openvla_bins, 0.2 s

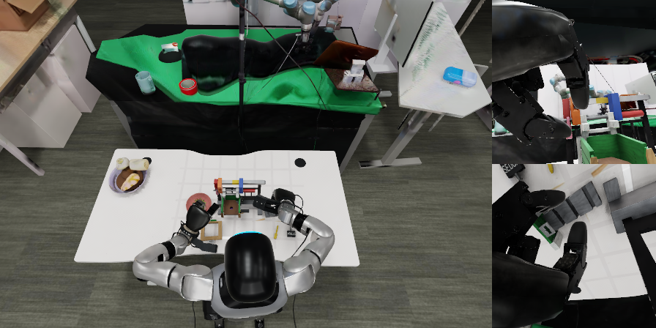R 119 188 1143, -28 62 73, -1 -76 65, 30, tips -9 68 128, 0 108 126, -44 50 62. L -121 179 1029, 42 -21 88, -64 62 45, 25, tips -15 -70 126, -14 -105 125, -52 -47 58. Camera 1138, -1 -57 -82

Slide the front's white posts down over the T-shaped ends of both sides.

134 127 131 132 147 109 94 128 128 128 128 128 128 128 128 128 128 128 128 128 128 128 78 128 128 128 128 128 128 128 128 128
